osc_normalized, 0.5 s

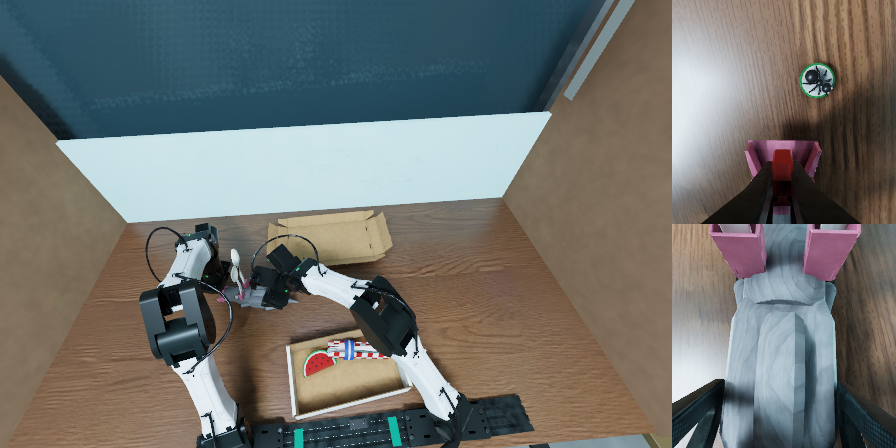R 367 209 65, 11 64 -76, 98 -20 -3, 62. L 399 363 73, 0 16 -99, 98 -20 -3, 10. Camera -45 9 872, 65 -4 -76, -8 -100 -2

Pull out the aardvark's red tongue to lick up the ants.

[0.096, -0.019, -0.015, -0.001, -0.004, -0.045, 0.55, 0.121, -0.026, -0.019, 0.008, -0.002, -0.042, 1.00]
